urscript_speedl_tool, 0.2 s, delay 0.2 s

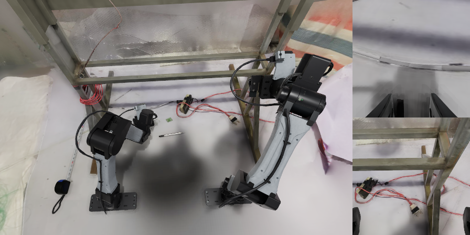R 287 488 436, -3 57 82, 100 0 4, 98. L -201 914 572, -20 54 82, 97 -1 25, 35. Camera 927, -1 85 52, 100 2 0

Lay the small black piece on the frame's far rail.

speedl(in_tool([0.000, 0.000, 0.000, 0.00, 0.00, 0.00]), a=5) # right
rq_move(0) # right
speedl(in_tool([0.012, -0.002, -0.011, 0.02, 0.00, 0.01]), a=5) # left
rq_move(165) # left
